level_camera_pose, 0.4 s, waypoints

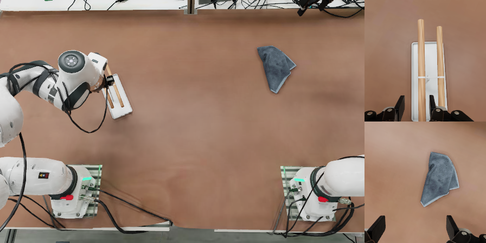R 450 626 626, -11 99 -1, 93 10 34, 89. L -363 849 440, -14 95 27, 92 3 39, 40. Camera 1029, -1 95 32, 100 1 0
R612656406489599499593510534089 L409712360486595527592503539040

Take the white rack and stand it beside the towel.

R612656406489599498593510534089 L408726363488596526591500541040
